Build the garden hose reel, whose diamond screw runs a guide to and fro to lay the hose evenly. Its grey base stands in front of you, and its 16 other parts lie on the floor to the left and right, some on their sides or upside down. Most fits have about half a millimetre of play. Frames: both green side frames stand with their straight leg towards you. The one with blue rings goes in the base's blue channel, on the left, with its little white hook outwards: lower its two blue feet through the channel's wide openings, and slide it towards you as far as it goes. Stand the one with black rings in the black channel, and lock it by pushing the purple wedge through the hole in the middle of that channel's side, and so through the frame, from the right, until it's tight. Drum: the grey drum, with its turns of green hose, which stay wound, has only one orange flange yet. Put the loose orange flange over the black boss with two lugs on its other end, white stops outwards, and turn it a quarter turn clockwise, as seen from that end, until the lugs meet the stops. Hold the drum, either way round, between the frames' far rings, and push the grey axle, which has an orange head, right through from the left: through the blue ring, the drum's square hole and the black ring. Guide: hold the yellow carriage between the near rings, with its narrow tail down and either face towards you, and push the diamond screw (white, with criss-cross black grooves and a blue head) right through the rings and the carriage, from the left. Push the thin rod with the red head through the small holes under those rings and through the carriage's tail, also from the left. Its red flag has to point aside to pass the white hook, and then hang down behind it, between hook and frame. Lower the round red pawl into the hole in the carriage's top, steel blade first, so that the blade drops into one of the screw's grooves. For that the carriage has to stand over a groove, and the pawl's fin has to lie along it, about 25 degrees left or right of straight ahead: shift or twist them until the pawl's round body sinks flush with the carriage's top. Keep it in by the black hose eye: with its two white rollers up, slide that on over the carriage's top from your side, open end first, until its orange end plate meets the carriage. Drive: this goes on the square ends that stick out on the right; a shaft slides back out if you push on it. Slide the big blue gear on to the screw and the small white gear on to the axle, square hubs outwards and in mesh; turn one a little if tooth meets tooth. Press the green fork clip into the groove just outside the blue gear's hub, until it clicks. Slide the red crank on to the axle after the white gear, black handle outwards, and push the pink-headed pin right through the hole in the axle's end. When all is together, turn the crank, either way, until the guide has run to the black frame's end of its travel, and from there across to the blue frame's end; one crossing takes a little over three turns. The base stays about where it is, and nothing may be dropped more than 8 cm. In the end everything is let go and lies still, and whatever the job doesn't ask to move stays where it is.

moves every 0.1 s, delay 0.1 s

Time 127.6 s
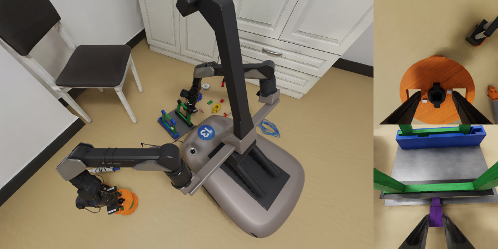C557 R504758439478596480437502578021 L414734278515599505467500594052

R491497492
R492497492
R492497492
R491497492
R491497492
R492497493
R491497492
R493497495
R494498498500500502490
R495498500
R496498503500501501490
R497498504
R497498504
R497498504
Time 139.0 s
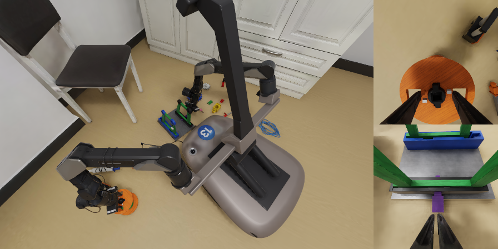C557 R509752442477595478435502576005 L414734278515599504478499598052

R505478518 L501501500499508500490
R504478513 L501501500499510500490
R506479511 L501501500499510500490
R504481512 L500501499500508500490
R503486511 L501501499500506500490
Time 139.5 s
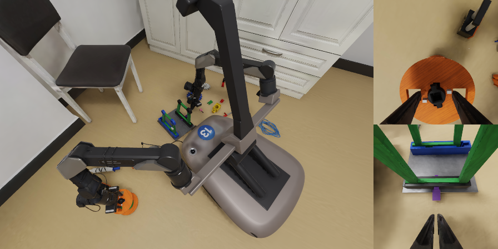C557 R511745445477595479435501576005 L414734278515599502491499600052

R503489509 L501501499499507500490
R503491507 L502501499499508500490
R504491506 L501502500499508500490
R504491506 L500501500499508501490
R504491507 L500501500500508501490
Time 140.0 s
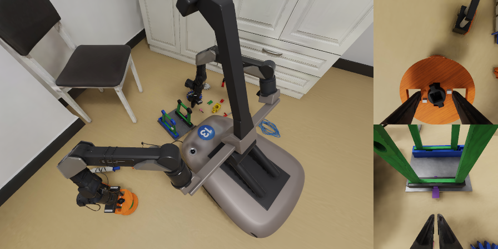C557 R512740447477595479435501576005 L414734278515599500505500600052

R503493507 L500502499500506500490
R502496506 L500502499499511500490
R501498505 L502502499499518500490
R501499504 L502502500499520500490
R502500504 L500502499499520500490
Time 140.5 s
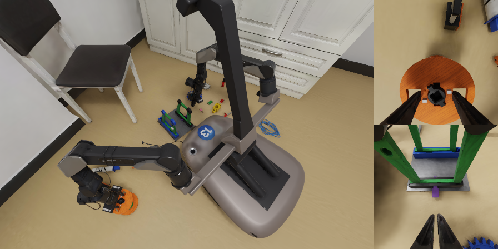C557 R512739448476595479435500576005 L414734278515599496530500595052

R501500503 L500502499499520500490
R501500502 L500502499500520500490
L501502499500520500490
L502502499499520500490
L501502500500520500490
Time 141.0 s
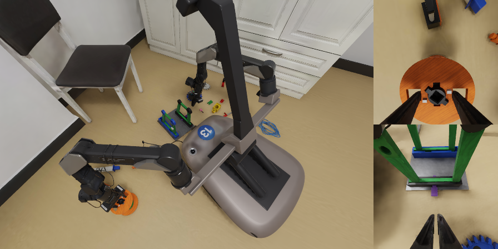C557 R512739448476595480436500576005 L414734278513599491559500581052

L500502501500520500490
L501502501500520500490
L501502501500520500490
L502502501500520500490
L502502501500520500490
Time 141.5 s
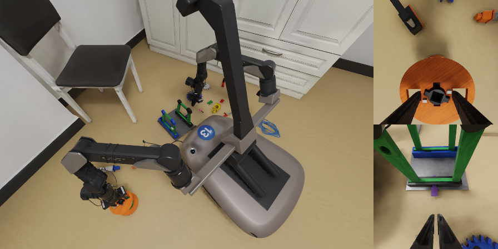C557 R512739448476595480436500576005 L414734278509599487583500555052

L501502501500520500490
L501502501500520500490
L502502501500520500490
L502502501500520500490
L501502501500512500490
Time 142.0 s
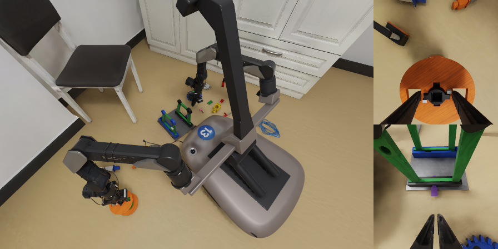C557 R512739448476595480436500576005 L414734277504599485597500523052

L502502501500504500490
L502502502
L502502502
L502502502
L502502501
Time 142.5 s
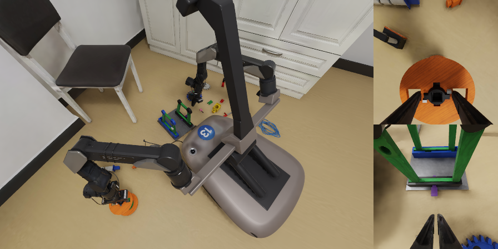C557 R512739448476595480436500576005 L414734277503599485598500520052

L502502501
L502502501
R494493495 L503493501
R488485491 L503483501500500499490
R480472487500501502500 L502472509501500497490
R473463484501501504500 L498463518502501497490
R473460483501501505540 L492467528502501497490
R475461485500500505540 L491474536502501497490
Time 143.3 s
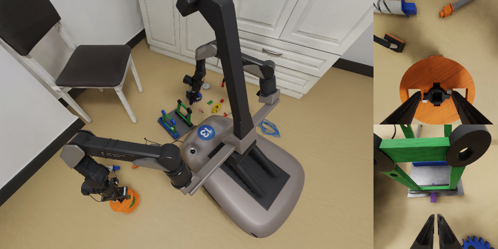C557 R506728444474595481438499579018 L415724282508599486598494519052

R479465487500500504540 L493482538502501496490
R481465487500501503531 L495482537502501496490
R482464484500501503519 L497481536501501496490
R483465484500501504508 L500481534501501495490
R484464483499501505500 L501480535501502495490
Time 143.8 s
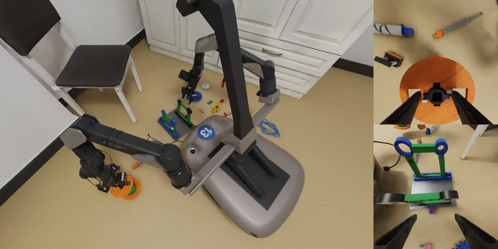C557 R498713439468593481440496580067 L416718299518598488597484519052

R485463483499501504500 L502479535501501495490
R486464484500501504500 L503479533501501496490
R481461478499502506500 L505475537501502495490
R479458472498503508500 L510470542501502493490
R476464467497502509500 L511469541501502494490
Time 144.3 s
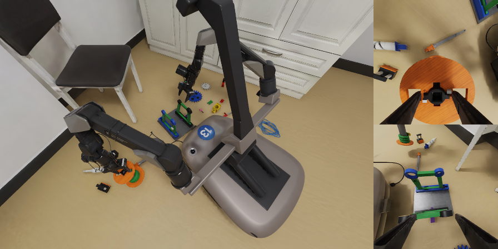C557 R490695429460589481446493584068 L420708317529595488595473518052

R476472466496502509500 L510470536501502495490
R479481469496503507500 L510473529500502496490
R480487467496503506500 L511473527500502495490
R479490464495503507500 L513471527500502495490
R481493464495502507500 L513472525499501496490
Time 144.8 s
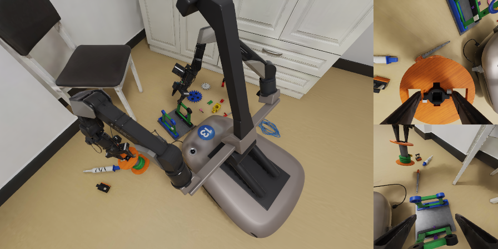C557 R480686416447582478453493588068 L426696330537592487592465516052

R484496463495502506500 L514470524499501496490
R484496462494502505500 L516469523499502495490
R485495462494502505500 L516469521499502495490
R486494461494502506500 L516469520499502496490
R487494459493502506500 L517467519499502496490
